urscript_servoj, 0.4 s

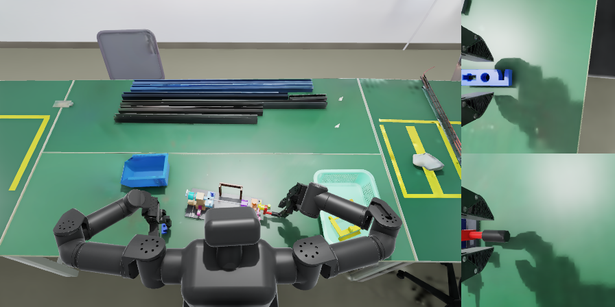R joints -71 -75 92 -127 148 -48 -39, 332 -244 87, 3 30 -95, -99 15 2, 38. L joints -65 81 -95 -116 -47 -36 -53, 268 335 39, 1 0 -100, -13 99 0, 43. Camera -161 -12 1384, 54 1 -84, 1 -100 -1
servoj([-1.2362, -1.3120, 1.5993, -2.2174, 2.5817, -0.8404, -0.6812]) # right
rq_move(166) # right
servoj([-1.1388, 1.4138, -1.6600, -2.0207, -0.8139, -0.6306, -0.9191]) # left
rq_move(154) # left

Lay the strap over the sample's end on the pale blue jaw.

rq_move(163) # right
servoj([-1.1180, 1.3902, -1.6720, -1.9942, -0.8403, -0.6099, -0.8964]) # left
rq_move(155) # left
